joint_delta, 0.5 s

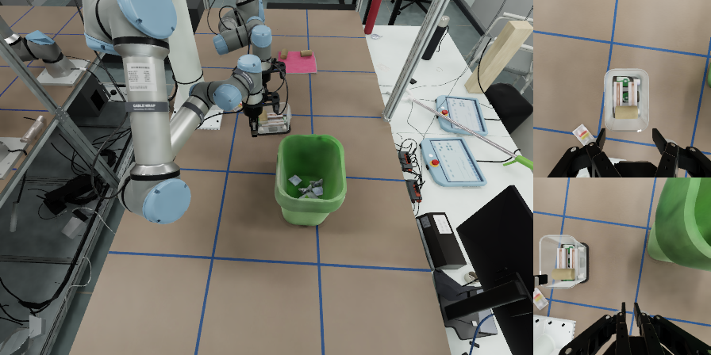R joints 37 -86 134 -99 114 54, 327 -343 205, 0 0 -100, 14 -99 0, 20. L joints -22 -154 -88 -73 -105 -83, 347 -101 174, 0 0 -100, 14 -99 0, 87. Camera 425 -1125 1021, -4 57 -82, 100 5 -1

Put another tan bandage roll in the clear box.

R500500500500500500499 L433631477430451601499
